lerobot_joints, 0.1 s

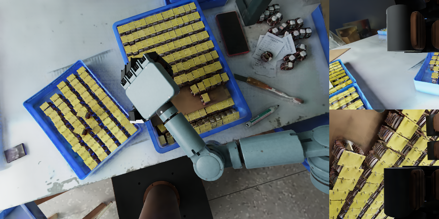R joints 129 -85 -10 74 -61 -66 -101, 443 -98 94, 27 -40 -87, -96 -3 -28, 44, tips -72 -72 109, -80 -125 116, -58 -138 114, -14 -81 62, 5 -92 52. L joints -94 -51 -125 79 -104 -132 -17, 362 422 170, 93 0 -37, 0 -100 -1, 147, tips -81 47 121, -118 210 87, -92 222 82, -12 82 61, 8 91 53. Camera 251 -91 594, 20 -6 -98, -28 -96 0
{"right_j1.pos": 129.2, "right_j2.pos": -85.2, "right_j3.pos": -10.0, "right_j4.pos": 73.8, "right_j5.pos": -61.1, "right_j6.pos": -65.8, "right_j7.pos": -101.4, "right_grip.pos": 30, "right_thumb_x.pos": -72.2, "right_thumb_y.pos": -72.0, "right_thumb_z.pos": 108.8, "right_index_x.pos": -80.2, "right_index_y.pos": -124.6, "right_index_z.pos": 116.2, "right_middle_x.pos": -58.3, "right_middle_y.pos": -138.1, "right_middle_z.pos": 114.5, "right_ring_x.pos": -14.1, "right_ring_y.pos": -81.5, "right_ring_z.pos": 61.7, "right_little_x.pos": 5.4, "right_little_y.pos": -91.8, "right_little_z.pos": 52.4, "left_j1.pos": -94.2, "left_j2.pos": -51.1, "left_j3.pos": -125.5, "left_j4.pos": 79.1, "left_j5.pos": -104.2, "left_j6.pos": -131.7, "left_j7.pos": -17.2, "left_grip.pos": 100, "left_thumb_x.pos": -80.8, "left_thumb_y.pos": 46.9, "left_thumb_z.pos": 120.8, "left_index_x.pos": -118.2, "left_index_y.pos": 210.5, "left_index_z.pos": 86.8, "left_middle_x.pos": -92.2, "left_middle_y.pos": 222.1, "left_middle_z.pos": 82.2, "left_ring_x.pos": -12.1, "left_ring_y.pos": 82.4, "left_ring_z.pos": 61.0, "left_little_x.pos": 8.3, "left_little_y.pos": 91.5, "left_little_z.pos": 52.7}

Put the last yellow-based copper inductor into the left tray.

{"right_j1.pos": 129.3, "right_j2.pos": -84.9, "right_j3.pos": -9.9, "right_j4.pos": 73.7, "right_j5.pos": -61.2, "right_j6.pos": -65.6, "right_j7.pos": -101.4, "right_grip.pos": 32, "right_thumb_x.pos": -71.8, "right_thumb_y.pos": -72.0, "right_thumb_z.pos": 108.7, "right_index_x.pos": -79.9, "right_index_y.pos": -123.9, "right_index_z.pos": 116.0, "right_middle_x.pos": -58.0, "right_middle_y.pos": -137.4, "right_middle_z.pos": 114.3, "right_ring_x.pos": -14.1, "right_ring_y.pos": -81.5, "right_ring_z.pos": 61.7, "right_little_x.pos": 5.4, "right_little_y.pos": -92.0, "right_little_z.pos": 52.9, "left_j1.pos": -94.2, "left_j2.pos": -51.1, "left_j3.pos": -125.5, "left_j4.pos": 79.1, "left_j5.pos": -104.2, "left_j6.pos": -131.7, "left_j7.pos": -17.2, "left_grip.pos": 100, "left_thumb_x.pos": -80.8, "left_thumb_y.pos": 46.9, "left_thumb_z.pos": 120.8, "left_index_x.pos": -118.2, "left_index_y.pos": 210.5, "left_index_z.pos": 86.8, "left_middle_x.pos": -92.3, "left_middle_y.pos": 222.2, "left_middle_z.pos": 82.1, "left_ring_x.pos": -12.1, "left_ring_y.pos": 82.4, "left_ring_z.pos": 61.0, "left_little_x.pos": 8.3, "left_little_y.pos": 91.6, "left_little_z.pos": 52.9}
